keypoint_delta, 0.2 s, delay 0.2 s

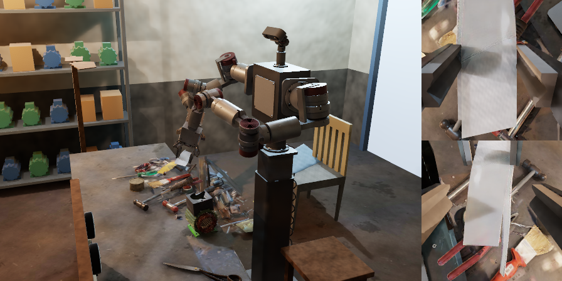R -110 697 1812, -20 64 -74, -97 -22 8, 69. L -122 721 1737, -23 88 42, 92 33 -20, 49. Camera 899, 0 34 94, 100 0 0

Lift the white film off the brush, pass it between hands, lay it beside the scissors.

R499491500503500499494498500 L500500500495498501505502499
